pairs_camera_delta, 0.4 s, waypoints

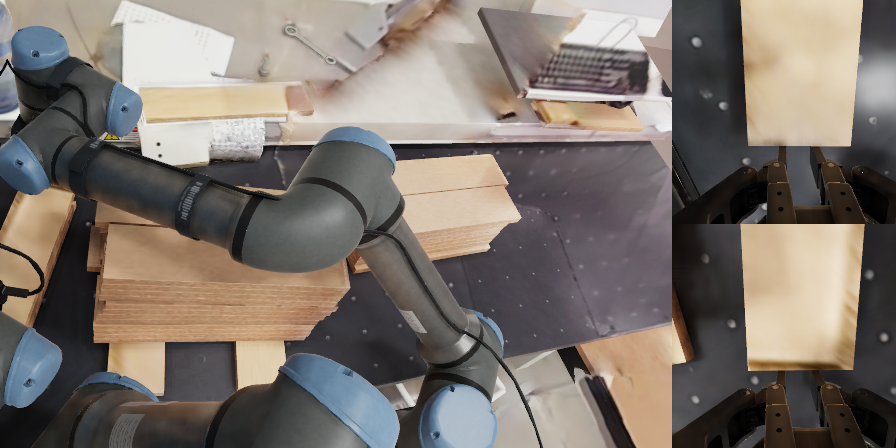R -528 -81 1061, -31 58 75, -95 -20 -24, 24. L -538 226 841, -32 50 80, 95 20 25, 23. Camera 1007, 32 -54 -78

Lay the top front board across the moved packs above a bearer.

R: position x=+0 y=+0 z=-8 rotation rx=-0.2 ry=-0.3 rz=-0.1 grip=-1 | L: position x=+1 y=-5 z=-3 rotation rx=+0.5 ry=-0.1 rz=+0.3 grip=-1
